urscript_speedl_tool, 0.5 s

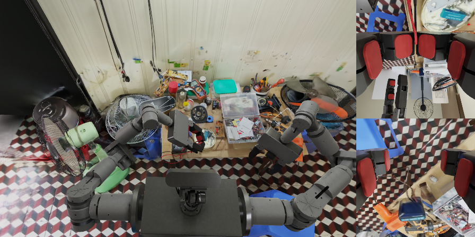R 467 1176 425, -2 100 0, -74 -2 68, 106. L 142 1181 546, 64 77 -2, 9 -4 100, 2. Camera 1333, -1 85 52, 100 1 0

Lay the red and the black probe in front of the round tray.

speedl(in_tool([0.000, 0.000, 0.000, 0.00, 0.00, 0.00]), a=5) # right
rq_move(0) # right
speedl(in_tool([0.017, 0.004, 0.042, -0.03, -0.03, 0.00]), a=5) # left
rq_move(255) # left
